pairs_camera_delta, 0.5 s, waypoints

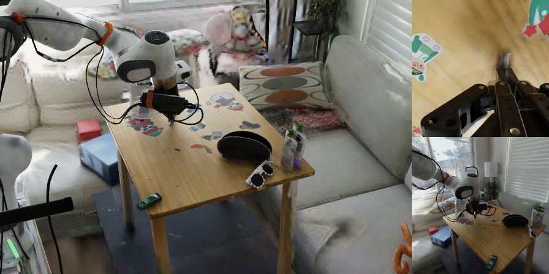R -116 -66 1648, 7 64 77, -98 -11 19, 6. Camera 875, 0 -83 -56

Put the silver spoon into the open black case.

position x=+12 y=-31 z=-37 rotation rx=-1.6 ry=+4.3 rz=+7.0 grip=-6
